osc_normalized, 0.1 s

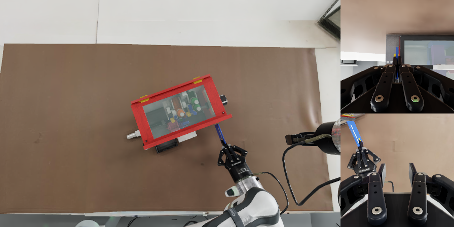R 456 -362 341, 0 0 -100, 6 -100 0, 40. L 442 -221 95, 82 29 -49, -33 94 -1, 4. Camera 451 20 890, 14 -2 -99, 0 -100 2

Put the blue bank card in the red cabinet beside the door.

[0.000, 0.000, 0.000, 0.000, 0.000, 0.000, 0.08, 0.003, 0.001, -0.004, 0.000, 0.000, 0.000, 1.00]
